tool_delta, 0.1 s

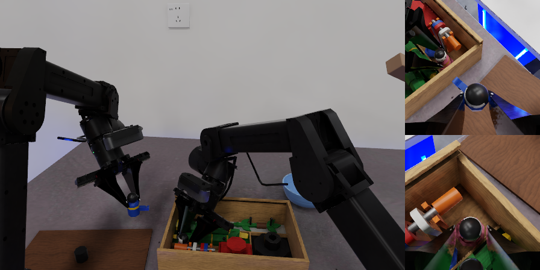R -36 439 475, -45 80 -41, -68 -1 73, 31. L -152 348 493, 47 77 -44, -68 0 -73, 23. Camera 478, 0 38 93, 100 0 0

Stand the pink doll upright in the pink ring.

R502500491500500500499 L500500500500500500489
